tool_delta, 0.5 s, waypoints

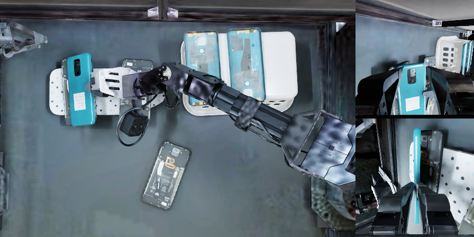R -159 760 93, -83 56 -7, 55 83 4, 2. L -261 719 187, 77 61 21, 62 -79 2, 33. Camera 843, 5 100 3, 100 -5 0

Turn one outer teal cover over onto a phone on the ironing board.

R500502501500499499498 L500500500500500500499
